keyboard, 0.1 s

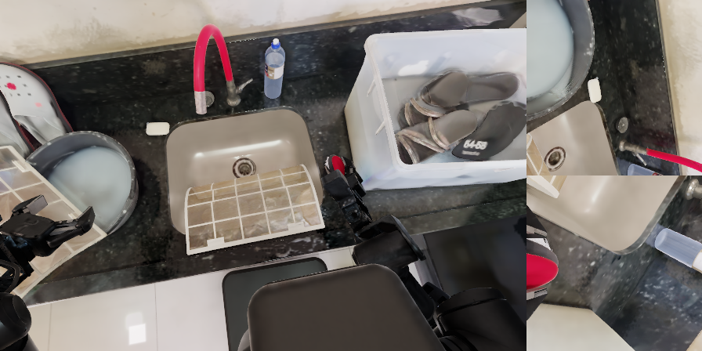R 219 727 258, -9 48 87, 79 -50 35, 49. L -413 552 116, 18 59 78, 98 -2 -22, 107. Camera 775, 0 95 30, 100 0 0

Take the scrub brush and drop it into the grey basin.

R> a11 r17 s6 q2 j2 x43 L> d19 s1 i1 e3 l3 x1
